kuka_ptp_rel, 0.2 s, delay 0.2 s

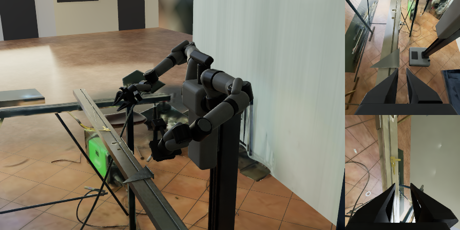R joints -99 104 -104 -140 1 9 -9, 399 -205 1173, 80 30 -51, 54 -1 84, 35. L joints -72 87 -68 -72 53 -25 -98, 397 410 1178, 3 -70 -71, -100 -5 0, 19. Torso joints 675. Base. Camera 829 1650 1817, -34 -88 -34, -93 36 0

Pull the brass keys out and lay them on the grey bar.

END
